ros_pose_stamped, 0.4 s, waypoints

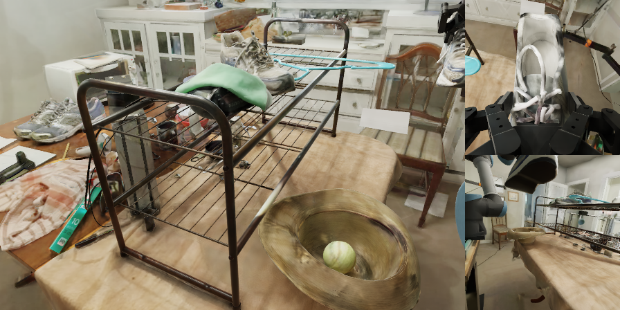R 222 -332 419, 0 -66 -75, -98 -16 14, 68. Camera 279 522 553, 47 -73 -50, -85 -52 -3
pose: {position: {x: 0.2224, y: -0.3322, z: 0.4189}, orientation: {x: 0.730, y: -0.587, z: 0.221, w: 0.273}}
gripper: {position: 0.0679}

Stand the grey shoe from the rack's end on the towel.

pose: {position: {x: 0.1980, y: -0.3184, z: 0.4083}, orientation: {x: 0.694, y: -0.619, z: 0.227, w: 0.290}}
gripper: {position: 0.0281}
